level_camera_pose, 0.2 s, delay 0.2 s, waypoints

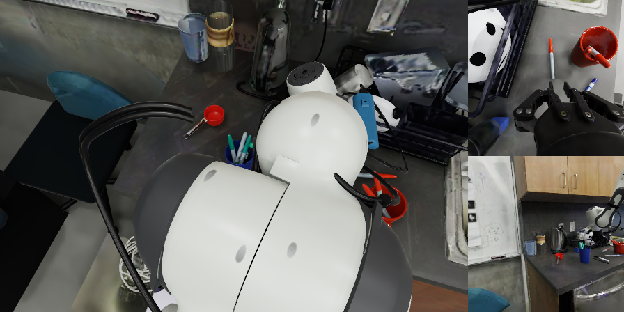R 261 765 419, 41 91 -7, -15 -1 -99, 34. Camera 836, -2 86 50, 100 2 0
R565691355541591493485499401034

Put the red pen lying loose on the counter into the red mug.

R568691355541591496493499400033
